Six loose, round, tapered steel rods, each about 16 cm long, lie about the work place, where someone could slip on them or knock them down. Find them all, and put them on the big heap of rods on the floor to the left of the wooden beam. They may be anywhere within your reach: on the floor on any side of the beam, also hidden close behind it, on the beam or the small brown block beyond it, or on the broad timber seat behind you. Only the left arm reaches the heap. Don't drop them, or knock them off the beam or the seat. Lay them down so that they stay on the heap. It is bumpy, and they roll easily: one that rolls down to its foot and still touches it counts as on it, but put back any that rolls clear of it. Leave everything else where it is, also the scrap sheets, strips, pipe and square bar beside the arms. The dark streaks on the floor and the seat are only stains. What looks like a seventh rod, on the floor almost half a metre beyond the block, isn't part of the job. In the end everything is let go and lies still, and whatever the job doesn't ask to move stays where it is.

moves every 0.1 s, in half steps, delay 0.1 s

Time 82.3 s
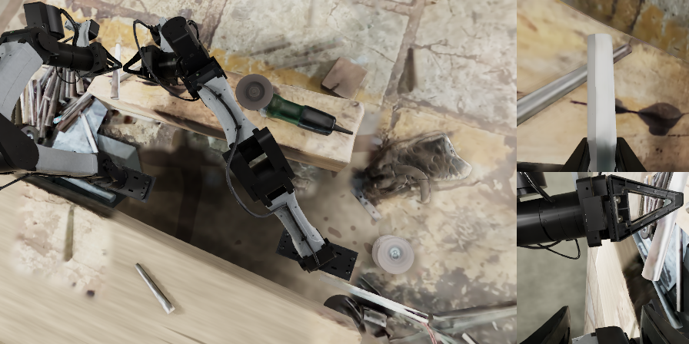C581 R402669336402521502521597510045 L374695351531592525594466508018

R590566473477510453500 L450494513508514493490
R595566469478514448500 L446490521511512495490
R598570466477516444500 L443486526514512498490
R600578465476516442500 L441488526512512498490
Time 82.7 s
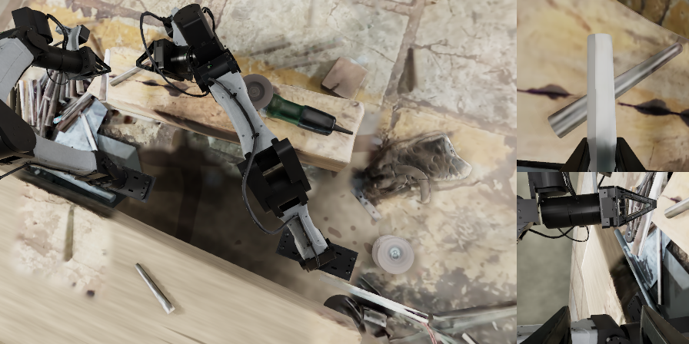C581 R414661334405531508532594515045 L362700351529593522595468507018

R606584463476518442500 L435490528513510500490
R613588466476520441500 L432494529511510503490
R614590461476520442500 L432494529511508503490
R613588459477520444500 L430494532512508505490
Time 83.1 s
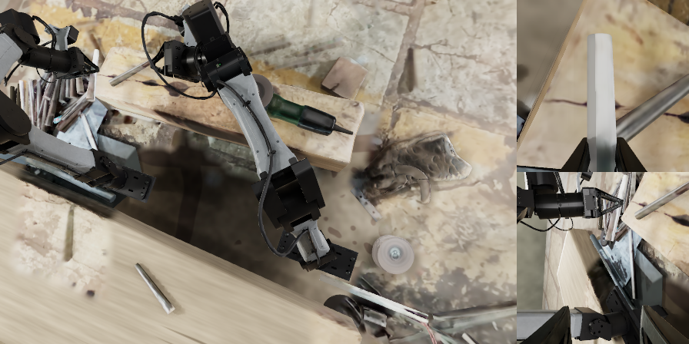C581 R426657331412545517548586517045 L350705354526594521596472506018

R616590454477520444500 L428494532512508507490
R614590457477518446500 L428494532512508507490
R616590456478518448500 L426496531512508507490
R618592456478518448500 L424498532512508507490
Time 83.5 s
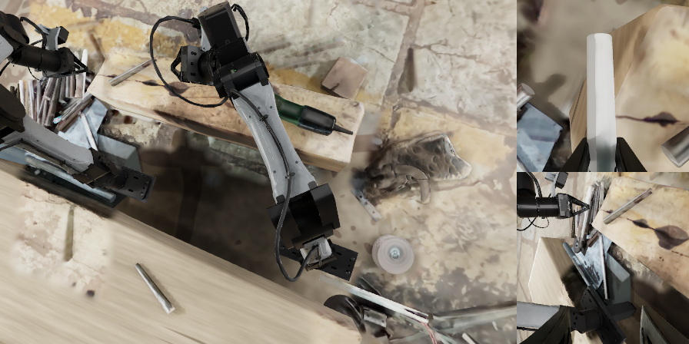C581 R440654328422557527562576518045 L337709357521595521597477505018

R617594452477518451500 L426498531512506507490
R617592452477520453500 L426498531512506507490
R619592451477520453500 L424498532512506507490
R615592452478518455500 L424496533512506507490
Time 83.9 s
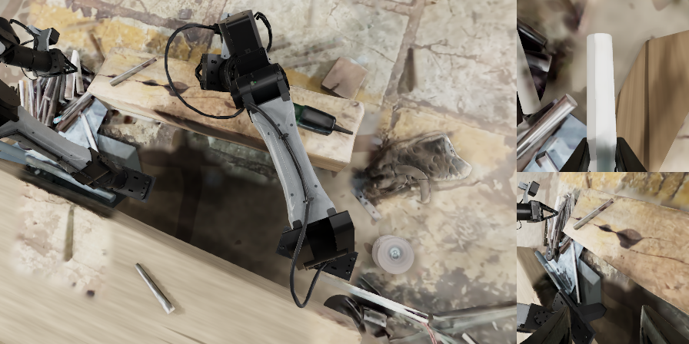C581 R454654324433565537574566517045 L325714360516596521598482505018

R617590452480518454500 L422498532511506507490
R618592449478518456500 L422500532511506507490
R615592450478518456500 L424500532511506507490
R615590450479518458500 L425504529511506507490
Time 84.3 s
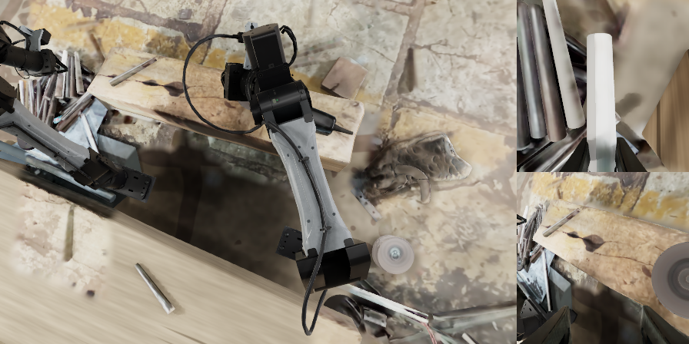C581 R468654321446570547583554515045 L312720363511597522599487504018

R614592449479518458500 L425506529511506509490
R612592449478518461500 L425506529511506509490
R612590449478518463500 L433516529511504507490
R613588451480518462500 L441524526511504507490
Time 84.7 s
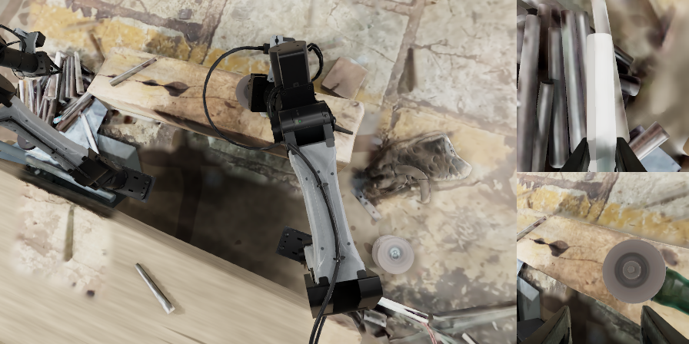C581 R483655317459573555590542511045 L300726366506597521600493504018

R609588452481516464500 L449530526510504505490
R607584453481516466500 L467522523511504503490
R607584453483516465500 L477512522513504500490
R603584454482516468500 L486500521513504500490
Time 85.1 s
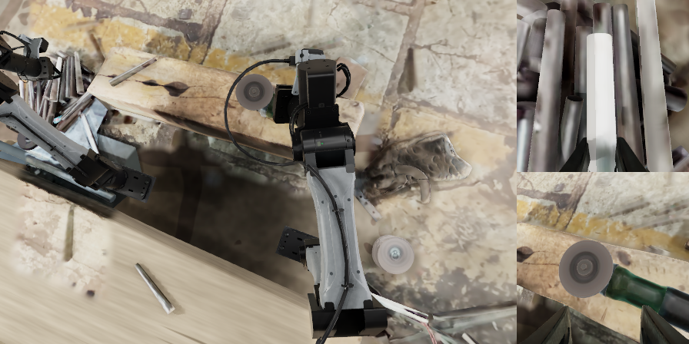C581 R498656313473573563595530507045 L294737367504598520600495503018

R603584454482516468500 L489488520513504500490
R602582456482516470500 L491480519512504498490
R597584456481516472500 L495476516512504498490
R570580462477512480500 L496474514511502496490
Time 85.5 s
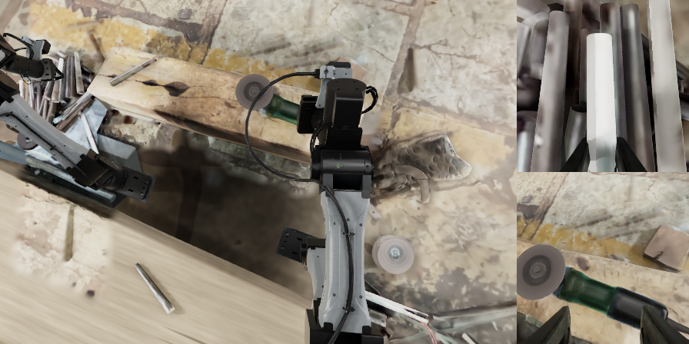C581 R512658310487570571599517501045 L293739367503598521600497503018

R558578465476510484500 L496474514510502497490
R553580467475508487500 L498474513510502497490
R552584463473510487500 L498474513510502497490
R547582463474510489500 L500474513510502497490
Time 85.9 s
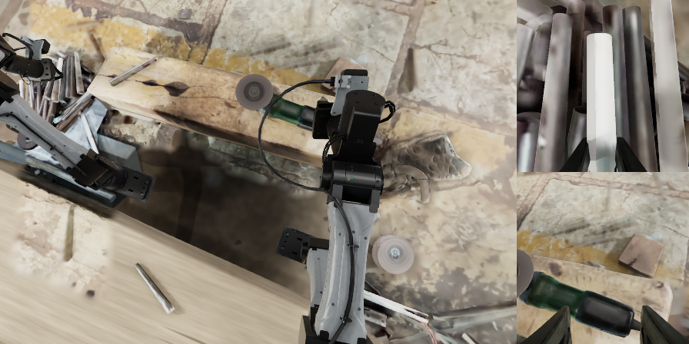C581 R521658308496566575600508498045 L292739368503597522600497502018

R538580466473508494500 L500476513508502498490
R534582467472508496500 L501480510
R531582470470508497500 L500482506
R526584469470508499500 L499486504
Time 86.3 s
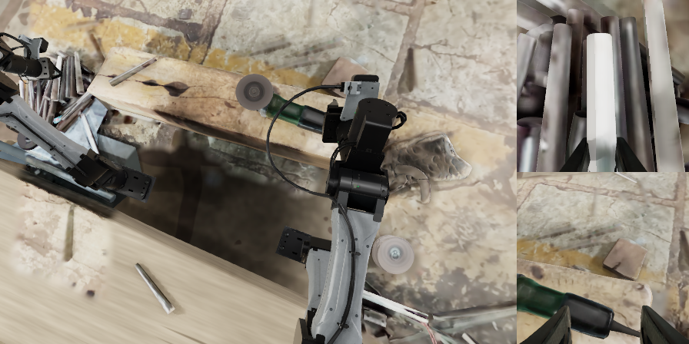C581 R526658307501564577600503496045 L293738369505597525600495502018

R524584470470508499500 L499486502
R526584467471510501500 L497486503
R520582469469508501500 L497488503
R514582471468508504500 L495488504
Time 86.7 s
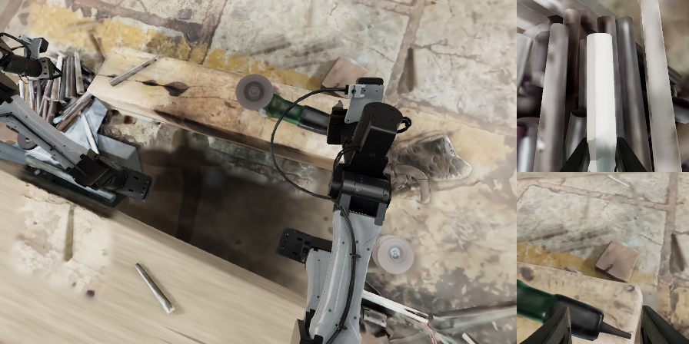C581 R529658306504562578600500495045 L293738369505597525600494501018

R508582472466506506500 L495490504
R508584472466508506500 L497494503
R508584472466508506500
R508584472466508506500
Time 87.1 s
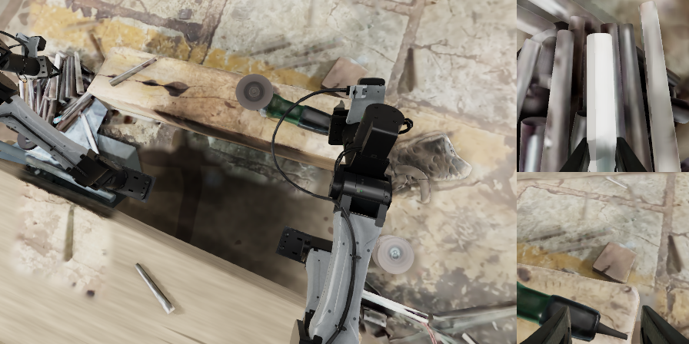C581 R530658306505562578600499495045 L292736369504597526600495501018

R506578473468506506500
R503562476473506506500
R500540479480504504500
R498520486489502504500
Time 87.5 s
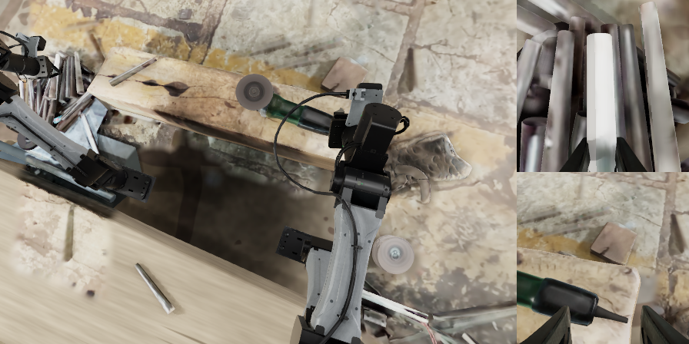C581 R531666304505570571600500493045 L292736369504596526600495501018

R497510490494500502500
R499504496
hold
hold
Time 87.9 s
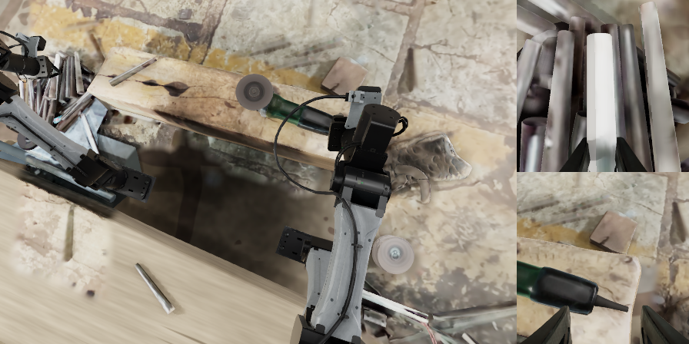C581 R530668302505573568600500493045 L292736369504596526600495501018

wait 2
L499518498
L499532498
L499544498
L501556498
L506564494
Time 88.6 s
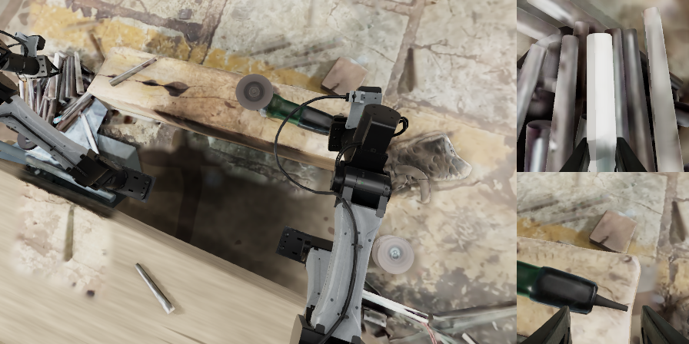C581 R531668302505573568600500492045 L291736370503596527600497501018

L509570489494500495490
L514570483492500494490
L516564483491500492490
L516558483492500494514
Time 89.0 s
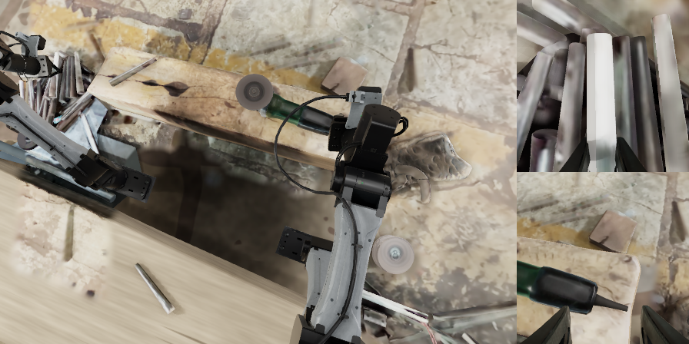C581 R531668302505573568600500492045 L290737371502596529600498501018

L514552483494500494510
L514552483494500494508
L517554480492500494500
L519554480491500492500
